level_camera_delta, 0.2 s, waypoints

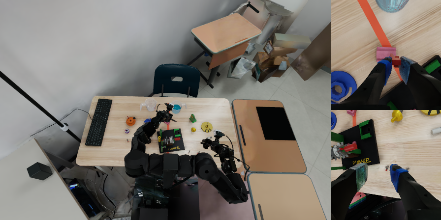R 277 1058 380, -32 75 58, 91 41 -3, 28. L 47 1158 610, 26 86 43, 86 -1 -51, 10. Camera 1268, 2 87 50, 100 -2 0

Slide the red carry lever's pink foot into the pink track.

R500500500500500500501 L499499500500500500490
